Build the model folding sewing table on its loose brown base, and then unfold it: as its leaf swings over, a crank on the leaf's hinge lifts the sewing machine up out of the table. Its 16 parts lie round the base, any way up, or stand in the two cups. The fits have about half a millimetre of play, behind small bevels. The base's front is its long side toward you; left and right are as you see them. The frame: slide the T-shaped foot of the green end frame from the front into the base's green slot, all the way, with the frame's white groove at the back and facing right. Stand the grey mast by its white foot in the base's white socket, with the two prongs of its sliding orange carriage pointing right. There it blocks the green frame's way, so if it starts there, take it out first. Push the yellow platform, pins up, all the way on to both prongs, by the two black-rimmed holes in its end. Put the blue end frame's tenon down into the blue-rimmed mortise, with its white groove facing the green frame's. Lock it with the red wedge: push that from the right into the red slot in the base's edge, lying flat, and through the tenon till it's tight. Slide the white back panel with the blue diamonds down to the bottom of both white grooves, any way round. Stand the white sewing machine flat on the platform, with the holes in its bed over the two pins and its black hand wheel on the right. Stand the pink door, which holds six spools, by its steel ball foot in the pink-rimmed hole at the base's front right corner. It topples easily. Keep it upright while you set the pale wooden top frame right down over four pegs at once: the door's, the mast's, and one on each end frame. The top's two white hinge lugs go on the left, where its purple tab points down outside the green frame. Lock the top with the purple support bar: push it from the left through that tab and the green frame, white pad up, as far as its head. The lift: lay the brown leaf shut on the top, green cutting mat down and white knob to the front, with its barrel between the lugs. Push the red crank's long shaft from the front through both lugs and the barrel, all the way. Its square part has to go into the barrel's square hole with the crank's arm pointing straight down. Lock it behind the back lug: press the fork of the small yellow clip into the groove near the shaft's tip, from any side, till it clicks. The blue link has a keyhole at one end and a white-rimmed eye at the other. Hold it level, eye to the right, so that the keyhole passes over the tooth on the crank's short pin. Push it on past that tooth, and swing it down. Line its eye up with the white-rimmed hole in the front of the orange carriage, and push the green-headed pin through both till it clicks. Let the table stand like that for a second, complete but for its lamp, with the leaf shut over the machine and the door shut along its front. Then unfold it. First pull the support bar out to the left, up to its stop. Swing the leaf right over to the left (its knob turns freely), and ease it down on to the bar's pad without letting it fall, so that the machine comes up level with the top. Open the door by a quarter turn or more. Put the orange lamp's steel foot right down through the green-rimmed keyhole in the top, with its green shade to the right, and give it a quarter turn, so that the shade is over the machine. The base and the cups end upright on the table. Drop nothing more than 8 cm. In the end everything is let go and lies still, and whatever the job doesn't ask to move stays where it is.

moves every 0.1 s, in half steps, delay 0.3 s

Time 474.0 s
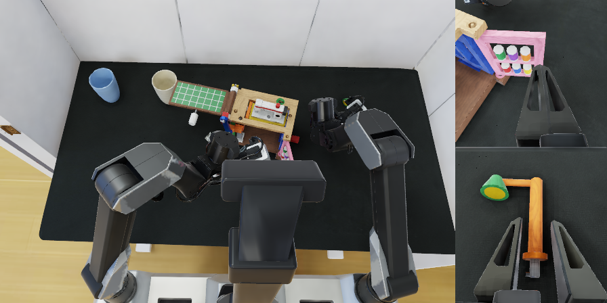C567 R595734380562553558560516421030 L529702327587543524525503403000

R508508509
R504504505
hold
hold
